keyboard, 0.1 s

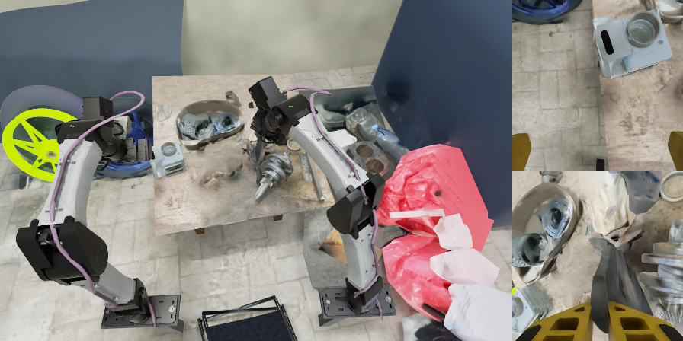R 33 642 582, -15 81 57, 84 41 -37, 8. L -365 669 499, -6 89 45, 99 0 13, 91. Camera 903, 1 83 56, 100 -1 0

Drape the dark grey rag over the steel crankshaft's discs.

R> d11 f7 s7 k1 l2 x8
